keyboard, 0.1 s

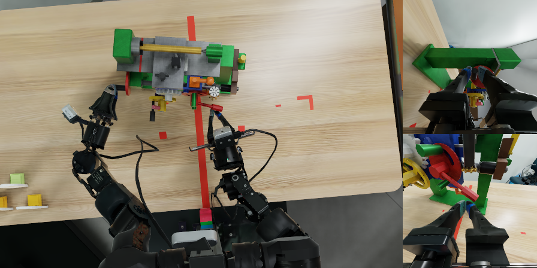R 30 1345 171, -27 19 94, 96 1 27, 0. L -221 1314 224, 32 0 95, 0 -100 0, 14. Camera 1470, 0 100 8, 100 0 0

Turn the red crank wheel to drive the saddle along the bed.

L> f1 w2 x14
